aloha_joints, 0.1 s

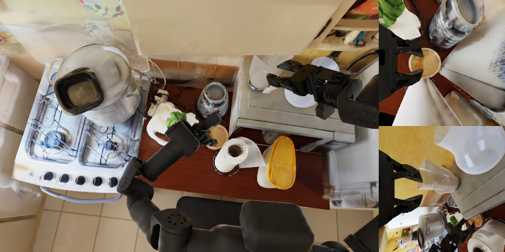R joints -121 -39 87 -89 67 -61 13, 584 -39 509, 58 48 -66, -71 70 -11, 44. L joints -30 39 -32 -119 33 85 -23, 436 122 94, 24 -42 -88, -77 -63 8, 43. Camera 123 197 1244, 29 4 -96, 12 -99 0
[-0.530, 0.675, -0.559, -2.079, 0.571, 1.490, -0.408, 0.46, -2.106, -0.689, 1.516, -1.553, 1.169, -1.057, 0.219, 0.46]

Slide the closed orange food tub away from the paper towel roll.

[-0.719, 0.515, -0.607, -1.823, 0.659, 1.564, -0.343, 0.35, -2.106, -0.689, 1.516, -1.553, 1.169, -1.057, 0.219, 0.46]
